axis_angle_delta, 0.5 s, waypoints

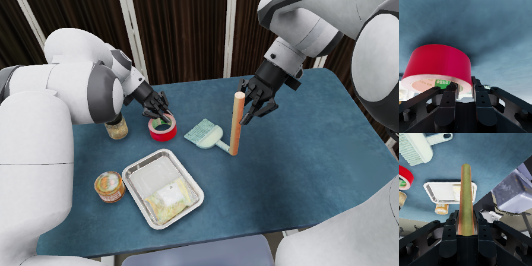R 406 -152 253, -33 59 -74, -87 -49 0, 24. L 631 73 43, -35 -62 -70, 86 -50 1, 19. Camera -97 -7 790, 65 -4 -76, -9 -100 -3

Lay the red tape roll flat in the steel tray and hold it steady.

right position: 0.0 0.0 0.0; gripper: 0.0
left position: -1.0 0.1 4.8; rotation: 0.68 0.73 0.00 0.7; gripper: 0.0
